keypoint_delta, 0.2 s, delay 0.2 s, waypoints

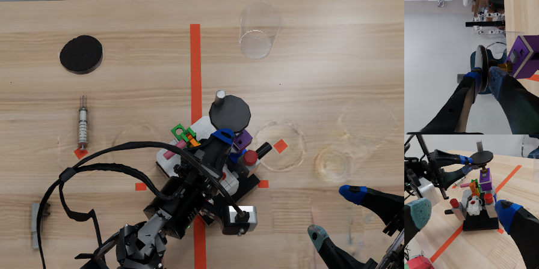R 157 573 86, -75 18 64, 66 32 68, 69. L 36 614 194, 56 16 81, -6 99 -16, 7. Camera 816, 0 95 30, 100 0 0

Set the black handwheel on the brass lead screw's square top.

R500501500498498497504501503 L502498501499490502498504500
